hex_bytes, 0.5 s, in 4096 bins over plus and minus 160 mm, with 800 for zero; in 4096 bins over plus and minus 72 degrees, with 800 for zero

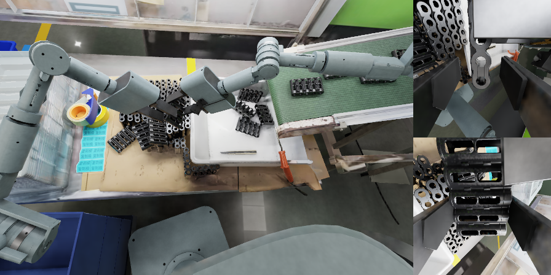R -24 550 365, -69 71 9, -71 -70 10, 65. L -55 536 320, 71 70 4, 70 -71 -8, 52. Base. Head -21 67. Camera 792, 12 90 42, 99 -13 0

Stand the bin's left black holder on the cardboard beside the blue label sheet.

8008008008008008006BD7E28078C68047F9801E5B8008007FF800800
